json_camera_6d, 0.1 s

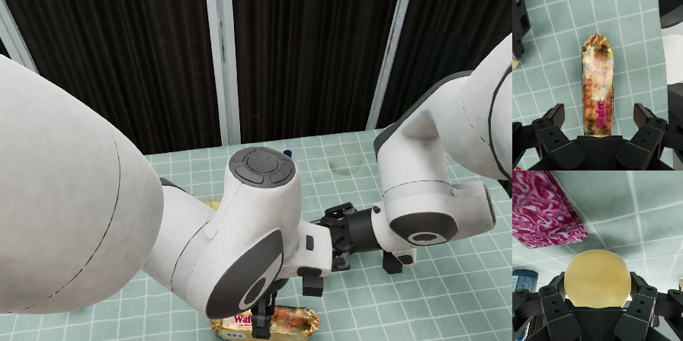R 105 142 838, -75 28 60, -25 72 -64, 66. L 14 213 682, 2 67 75, -8 74 -66, 80. Camera 755, -2 -67 -74
{"right": {"position": [0.105, 0.142, 0.838], "rotation": [0.613, 0.632, 0.474, -0.247, 0.724, -0.645], "gripper": 0.066}, "left": {"position": [0.014, 0.213, 0.682], "rotation": [0.996, 0.049, -0.073, -0.085, 0.745, -0.662], "gripper": 0.080}}

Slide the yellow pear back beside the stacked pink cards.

{"right": {"position": [0.106, 0.142, 0.840], "rotation": [0.613, 0.631, 0.475, -0.247, 0.725, -0.643], "gripper": 0.050}, "left": {"position": [0.014, 0.205, 0.672], "rotation": [0.996, 0.051, -0.072, -0.086, 0.744, -0.663], "gripper": 0.080}}
